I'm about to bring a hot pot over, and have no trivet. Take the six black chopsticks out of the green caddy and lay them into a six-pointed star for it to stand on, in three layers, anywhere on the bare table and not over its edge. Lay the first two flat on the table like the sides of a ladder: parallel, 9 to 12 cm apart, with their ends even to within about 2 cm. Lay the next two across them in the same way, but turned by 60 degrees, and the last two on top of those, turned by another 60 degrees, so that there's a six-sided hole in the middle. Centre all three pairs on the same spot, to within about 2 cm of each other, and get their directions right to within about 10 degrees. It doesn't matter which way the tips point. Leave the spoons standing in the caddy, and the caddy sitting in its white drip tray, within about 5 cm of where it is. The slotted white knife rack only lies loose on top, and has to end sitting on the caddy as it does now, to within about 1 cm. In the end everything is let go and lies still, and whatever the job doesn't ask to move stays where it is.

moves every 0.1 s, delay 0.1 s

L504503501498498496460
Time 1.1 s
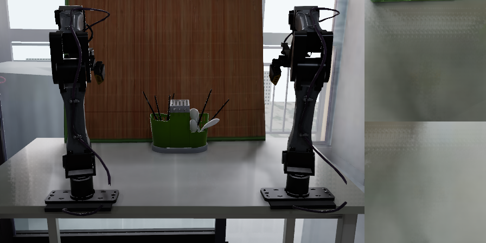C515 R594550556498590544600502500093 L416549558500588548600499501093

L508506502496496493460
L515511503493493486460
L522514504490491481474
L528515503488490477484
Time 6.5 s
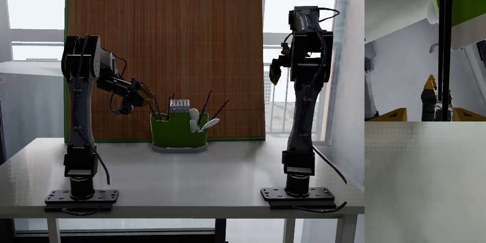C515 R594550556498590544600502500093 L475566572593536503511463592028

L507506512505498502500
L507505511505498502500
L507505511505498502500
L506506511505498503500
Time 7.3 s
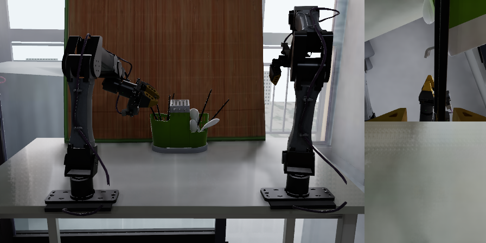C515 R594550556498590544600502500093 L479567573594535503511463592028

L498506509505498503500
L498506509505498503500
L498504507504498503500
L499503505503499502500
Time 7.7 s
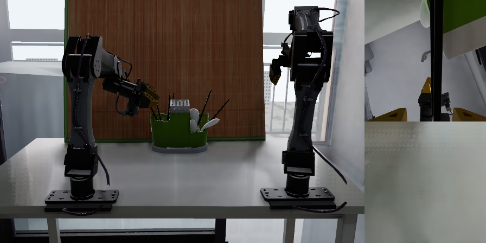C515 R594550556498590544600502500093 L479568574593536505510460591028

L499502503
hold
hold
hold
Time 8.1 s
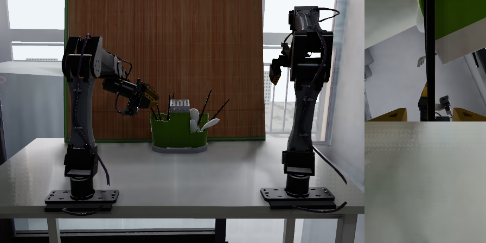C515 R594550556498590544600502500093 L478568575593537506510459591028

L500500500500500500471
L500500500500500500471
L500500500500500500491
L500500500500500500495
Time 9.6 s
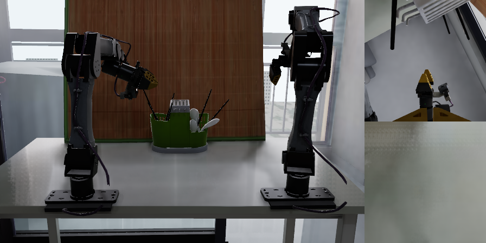C515 R594550556498590544600502500093 L478548572592539506514454588000

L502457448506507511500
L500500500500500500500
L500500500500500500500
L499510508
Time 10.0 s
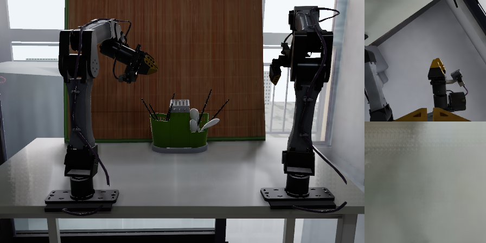C515 R594550556498590544600502500093 L479540565590543505519450584000

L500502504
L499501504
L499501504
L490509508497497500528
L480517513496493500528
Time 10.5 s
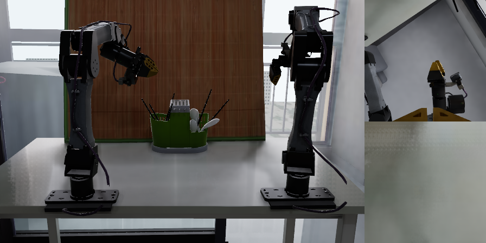C515 R594550556498590544600502500093 L479540565590543505519450584009

L471526517494490500518
L466532519494489499500
L466529518496489499500
L475520514498492499500
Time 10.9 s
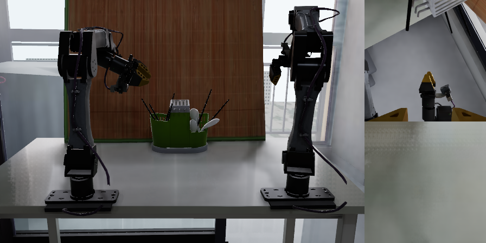C515 R594550556498590544600502500093 L470549569589544511510457590027

L477520513499493499500
L476522514499492499500
L473527515498491499500
L475524514498492499500
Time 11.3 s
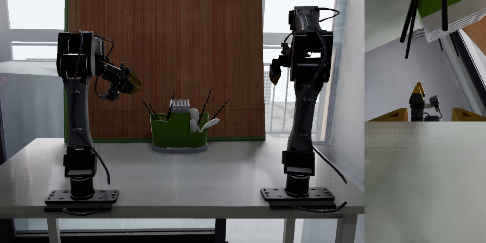C515 R594550556498590544600502500093 L461557573587545519500460592027

L484521514498494499500
L492520513498495499500
L495522512497495499500
L496521512497495499500
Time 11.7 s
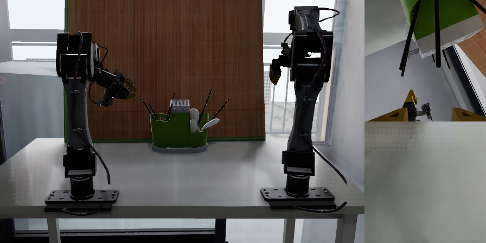C515 R594550556498590544600502500093 L458562576586544523496460592027

L496517511497496500500
L496514511498496500500
L496514510497496500500
L497517509496496500500
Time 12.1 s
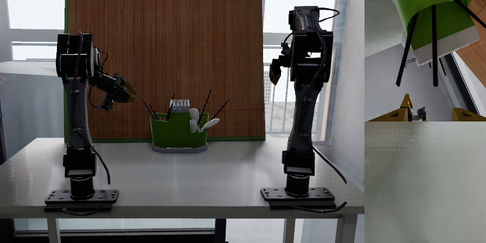C515 R594550556498590544600502500093 L458564578586544526493460591027

L497517508496496500500
L497515507497497500500
L498512506497498500500
L498509505
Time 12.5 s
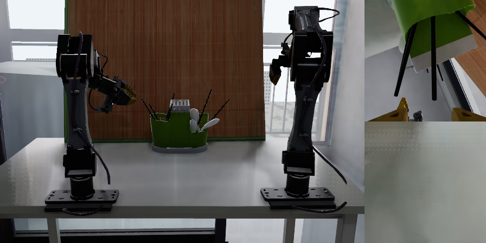C515 R594550556498590544600502500093 L457566579585544527491461592027

L498509504
L498509503
L498509503
L498508503
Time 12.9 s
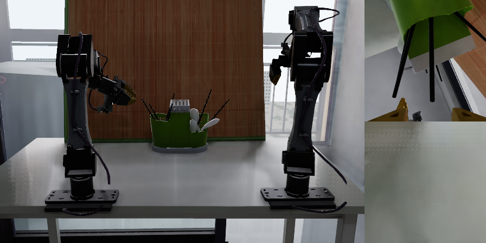C515 R594550556498590544600502500093 L457567580585544527490462592027

L499507502
L499504501
hold
hold
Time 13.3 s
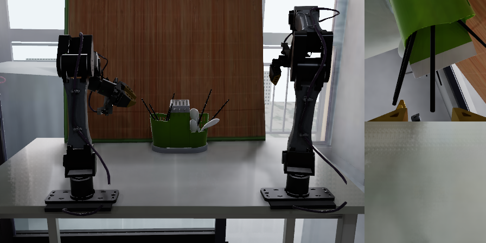C515 R594550556498590544600502500093 L457569580585545527490463592027

hold
L506502502501500500500
L512504504
L516504505502500500500
L517501506503501501500
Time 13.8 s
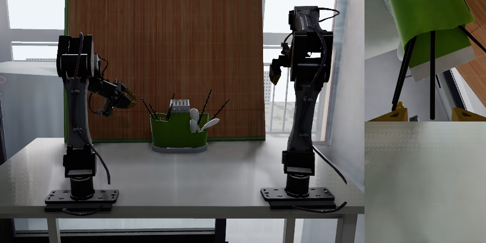C515 R594550556498590544600502500093 L458571581585545528489464593027

L515498506504501501500
L512497506504500501500
L512498504503500500500
L512498503503500500500
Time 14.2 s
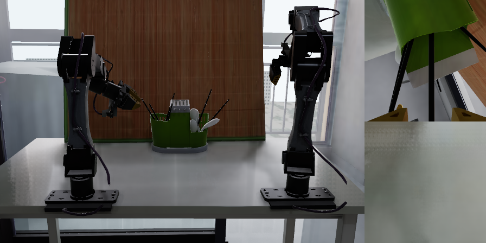C515 R594550556498590544600502500093 L462572582585545528489463592027

L513497503504501500500
L510495503504501501500
L507494502504501501500
L505494501503501500500
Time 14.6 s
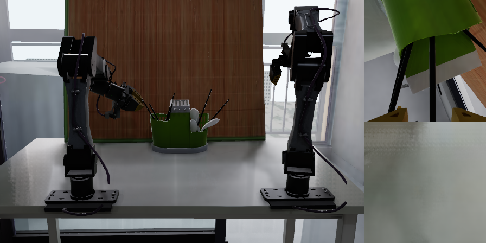C515 R594550556498590544600502500093 L464573583584545528489462592027

L505494501503501500500
L505494500
L505494499
L504495499
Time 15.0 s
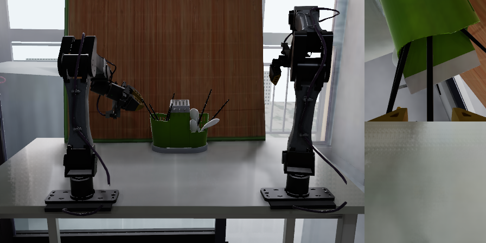C515 R594550556498590544600502500093 L464573583585545529489462592027

L502495499
L501495500
L500495500
L500495500
L500495500
L500496500
L500496500
L500496500
L500496500
L500497500
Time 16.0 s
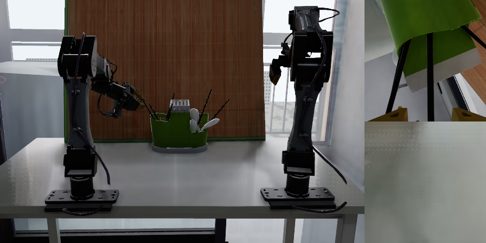C515 R594550556498590544600502500093 L465572583585545529490461591027

L500498500
hold
hold
L500499500500500500472
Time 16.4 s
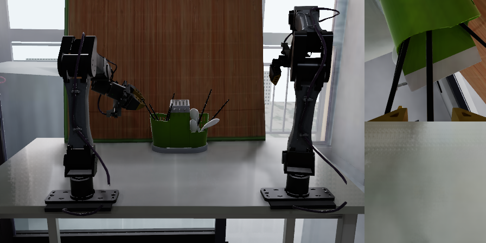C515 R594550556498590544600502500093 L465572583585545529490461591027

L500499500500500500472
L500499500500500500491
hold
hold
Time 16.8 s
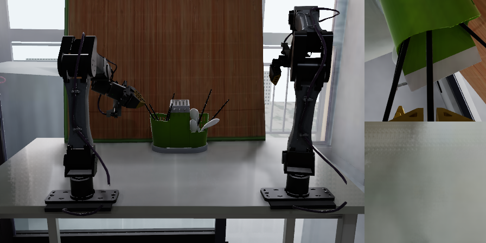C515 R594550556498590544600502500093 L465572583585545529490461591005

hold
L499493499
L498487498501501501496
L495478494501502501496
L493472490501503501496
L489466485501504502496
